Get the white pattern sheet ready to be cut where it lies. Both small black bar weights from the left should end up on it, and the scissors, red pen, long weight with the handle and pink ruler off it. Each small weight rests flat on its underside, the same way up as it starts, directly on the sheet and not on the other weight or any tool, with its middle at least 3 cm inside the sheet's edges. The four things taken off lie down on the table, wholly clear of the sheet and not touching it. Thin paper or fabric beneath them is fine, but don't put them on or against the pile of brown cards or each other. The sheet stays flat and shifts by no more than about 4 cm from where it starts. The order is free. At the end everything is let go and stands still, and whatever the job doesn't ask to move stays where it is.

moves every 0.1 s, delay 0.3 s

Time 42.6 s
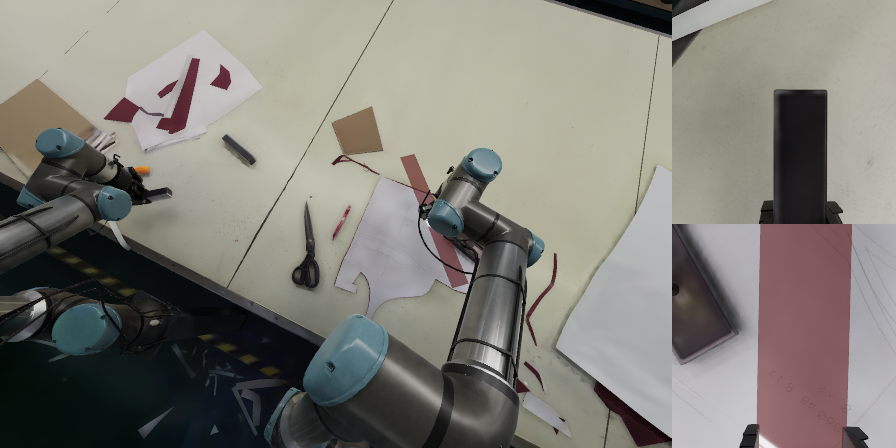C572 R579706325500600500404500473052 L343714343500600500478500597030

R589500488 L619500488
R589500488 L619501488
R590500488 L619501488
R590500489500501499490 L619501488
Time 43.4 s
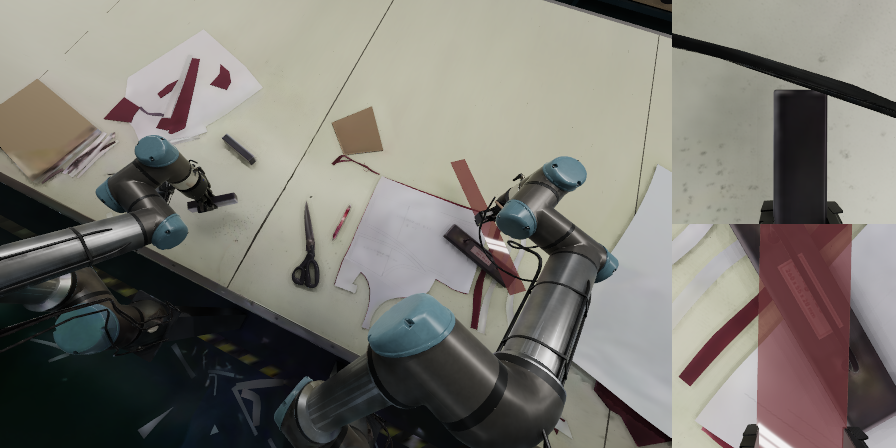C572 R621706319500600500403500474052 L400714338500600500478500597030

R580523489 L619501488499501500490
R573532490 L619501488
R558541492 L619501488
R546547493500501500490 L619501488
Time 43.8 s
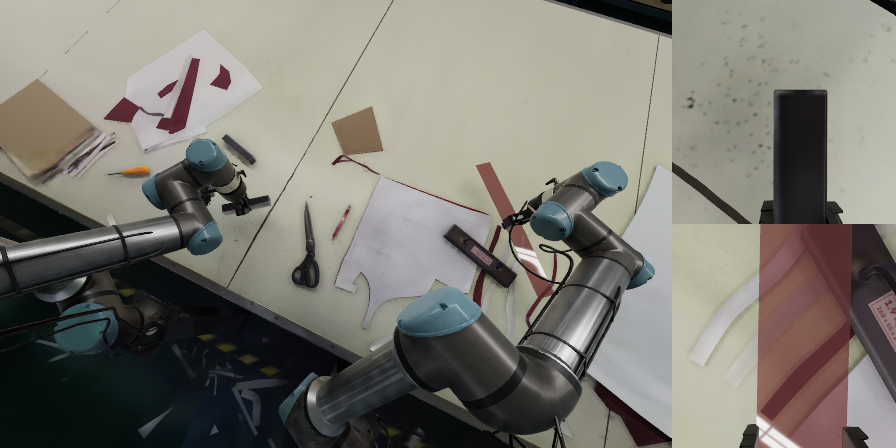C572 R643707317500600500403500475052 L429714336500600500478500597030

R531548495 L619501488
R521546496 L619502489
R512540498 L619502489
R507535499 L619502489
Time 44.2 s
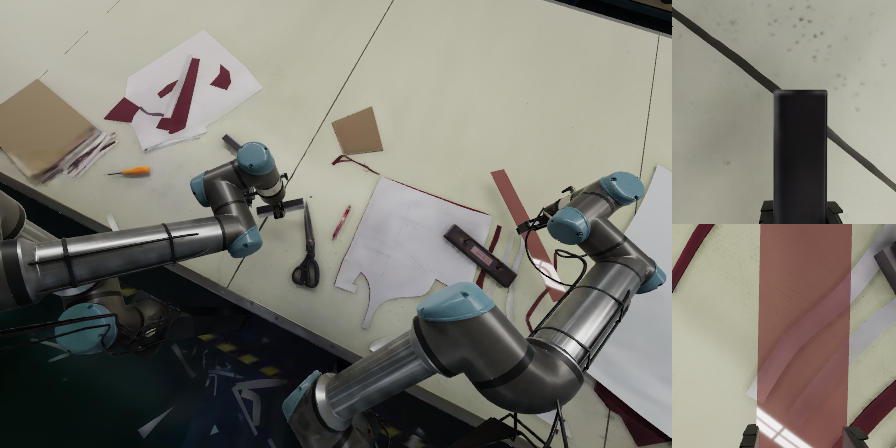C572 R657716315500600499403500475052 L458714333500600500478500598030

R503527499 L619502489
R501521499 L619502489
R501514499 L619502489
R500509499 L618503488
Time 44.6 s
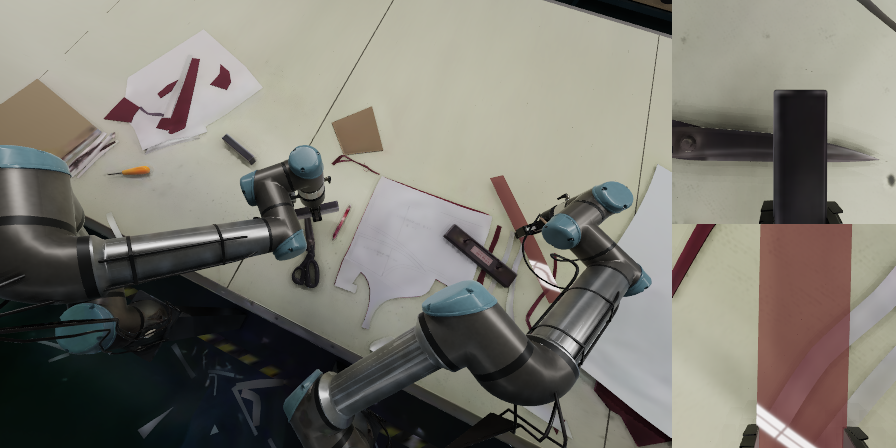C572 R661726314500600500403500476052 L486714331500600499478501598030

R500506499500501500520 L613507489
R500504499500501500520 L607511489
R500502499500501500520 L591520491
R500502499500501500520 L576528492
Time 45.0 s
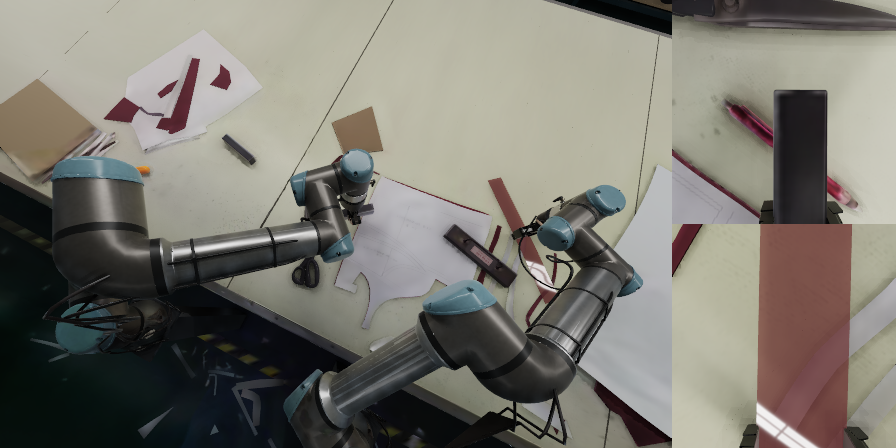C572 R662730314500600500403500476052 L515714328500600499478501598030

R500501499500500500518 L553533494
L534536496
L519531497
L510524498
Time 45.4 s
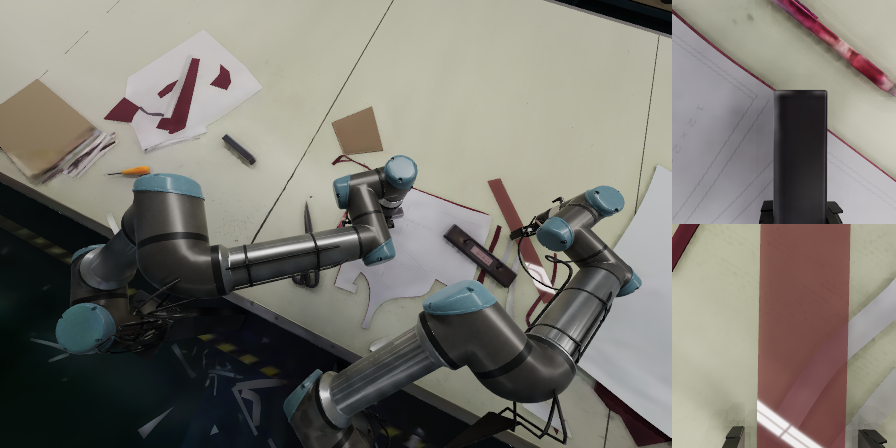C572 R662730314501600500403500476071 L539718326500600499478501598030

L505516499
L503510500
L501506500500500500526
L501504500500500500526
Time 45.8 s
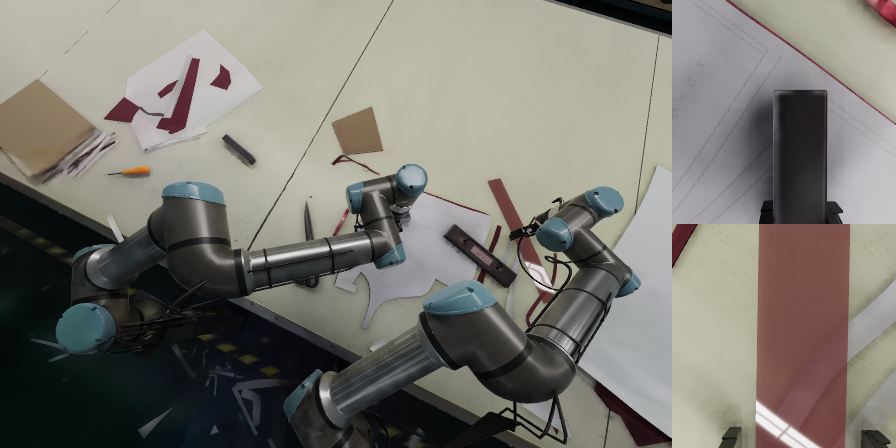C572 R662731314500600500403500476072 L545725325500600499478501598030

L500502500500500500526
L500502500500500500526
L500502500500500500523
L499502500500500500507
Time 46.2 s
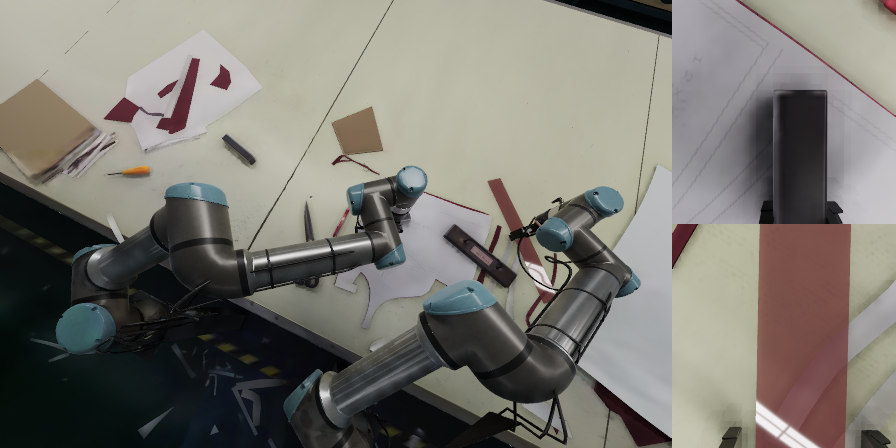C572 R662731314500600500403500476072 L545727325500600499478501598032

L499502500
L499502499
hold
hold
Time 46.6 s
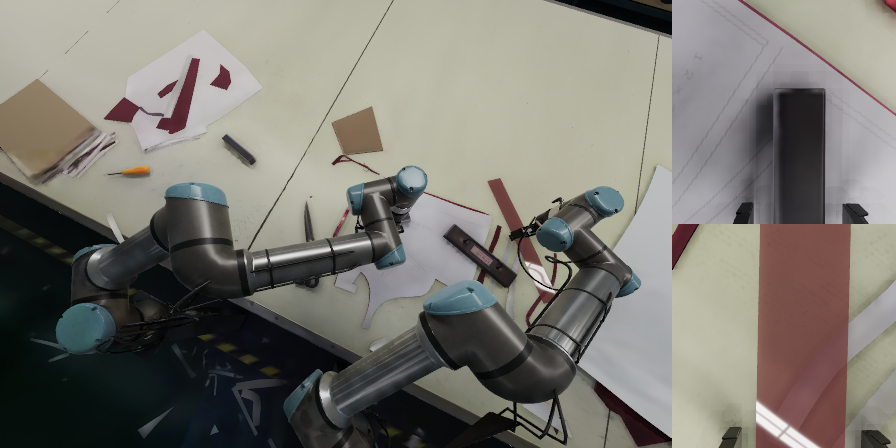C572 R662731314500600500403500476072 L546727325500600500478501598056

hold
hold
hold
hold
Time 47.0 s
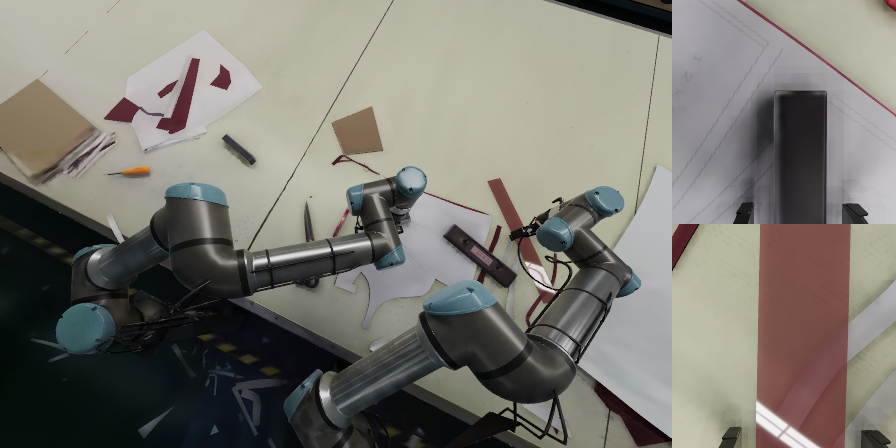C572 R662730314500600500403500476072 L545728325500600499478501598056

R500496500 L500489501
R500492500 L500480501
R499485500500498500500 L489469506500506500500
R499479500500496500500 L479461512500512500500
R497472499500493500500 L457464523500516500500
R496467498500491500500 L438470532500518500500
R491462496500488500500 L422478540500517500500
R487459494500486500500 L411485546500516500500
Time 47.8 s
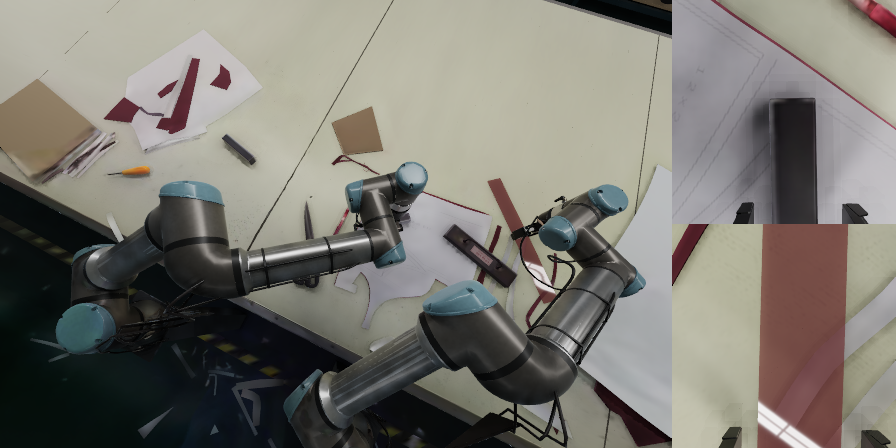C572 R662727314500600500403500475072 L543722326500600499482501598056

R477458490500484501516 L404491549500516500500
R469460487500482501516 L400495551500517500500
R459465483500481501516 L398497552500517500500
R452471480500480500516 L397498552500518500500
